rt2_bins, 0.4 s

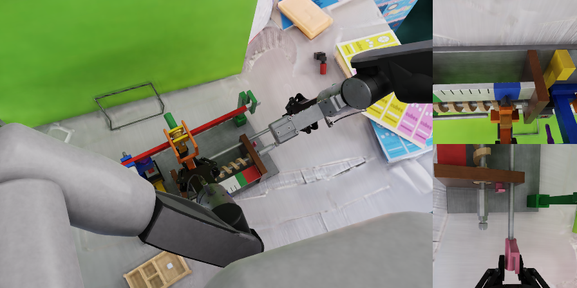R 404 -216 85, 27 28 -92, 94 14 32, 16. L 362 38 124, 72 11 -68, -15 99 0, 16. Camera 117 64 928, 32 -11 -94, -32 -95 0

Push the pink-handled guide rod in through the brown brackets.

0 128 124 125 134 123 129 255 128 128 128 128 128 128 255
